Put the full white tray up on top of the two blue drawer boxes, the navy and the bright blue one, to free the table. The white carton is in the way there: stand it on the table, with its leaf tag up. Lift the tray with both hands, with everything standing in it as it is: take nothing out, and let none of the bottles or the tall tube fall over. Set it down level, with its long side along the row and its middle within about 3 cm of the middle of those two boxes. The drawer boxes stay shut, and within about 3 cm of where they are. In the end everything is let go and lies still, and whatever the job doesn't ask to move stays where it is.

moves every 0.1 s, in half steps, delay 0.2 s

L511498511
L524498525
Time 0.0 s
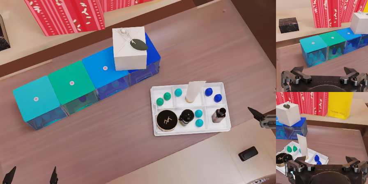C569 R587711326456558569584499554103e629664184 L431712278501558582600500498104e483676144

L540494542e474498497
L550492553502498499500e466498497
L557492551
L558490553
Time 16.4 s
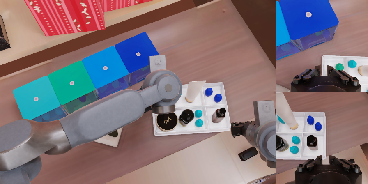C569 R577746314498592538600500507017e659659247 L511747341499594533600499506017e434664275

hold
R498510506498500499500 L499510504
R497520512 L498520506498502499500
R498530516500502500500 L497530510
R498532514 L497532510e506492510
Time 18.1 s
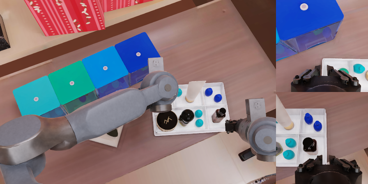C569 R577758320498593537600500506017e656665251 L511758345500595533600499505017e437664277

R500500500500500500490 L500498500500500500490
L499498502
hold
hold
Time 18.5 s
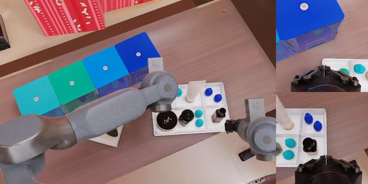C569 R576758320498593538600500506003e656665252 L511759345500595533600499505003e437663277

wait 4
R501490502 L499490498502498501498
R503478505500496500498 L499478496502496501498
R505450514500488500498 L497450489500490500498
R506428522502484501498 L493428488500484500498
R506410531502482499498 L493408488502482499498
R504402532502478499498 L491402481502480499498
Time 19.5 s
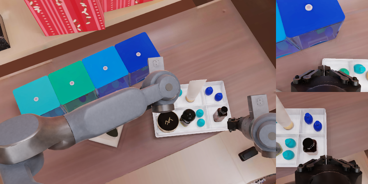C569 R577752321496593536599500511003e658659254 L511753342497595532599499511003e436662277

R491402539502478501498e519404551 L481400487504478501498
R484404545502478501498e510422546 L475404493504480501498e477438515
R465420553504480499498 L457420505502482499498e468426510
R449432559504484501498 L443432518504484501498
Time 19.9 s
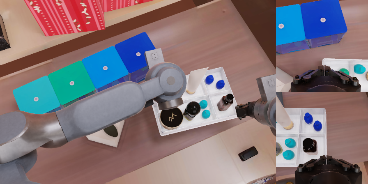C569 R577734326491593535597500525003e662644262 L508735338493595531597499526003e432657278

R438458554501490502498e467558553 L435458524502488501498
R440474554504492501498e465522575 L438476529502492501498e468452489
R446482545504494501498 L447486527500494500498e472446495
R444486545502496501498 L444488532502494501498
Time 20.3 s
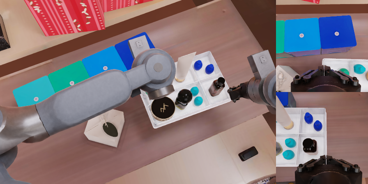C569 R567724336488593534594499535003e658650271 L497724341490595531594499535003e426646278

R440494546500496500498e456516571 L439496533
R443496541 L445498528
R445494543502496501498 L446496531502496501498e482468491
R442494544e455506558 L442496532e484466491
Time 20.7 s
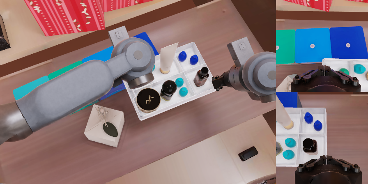C569 R556723344487593534592499538003e650654284 L486723347489595531593499538003e421639275

R445494541 L446494531502496501498
R445494541501496502498 L446498531500494500498
R443496542e454496554 L442500532
R445494541 L446498531
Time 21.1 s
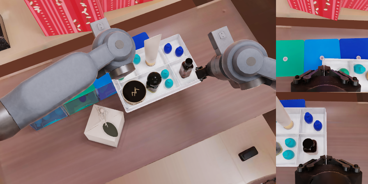C569 R545723351486593534592499540003e641657295 L475723352488594531592499540003e417635273

R443494541502496501498 L444496530502496501498
R440496544e448486552 L442498532502494501498
R443494541 L444498530
R453498537500498500498 L453500529
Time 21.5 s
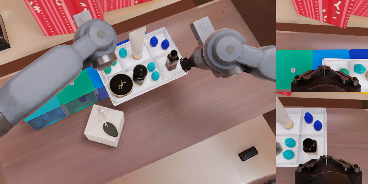C569 R534723358485593534590499543003e631657304 L464723358487595530591499542003e415634271

R458502532 L460504524500496500498
R465502528499498502498e473470530 L466506520
R473502522e482462528 L473506515
R485496517 L485502510
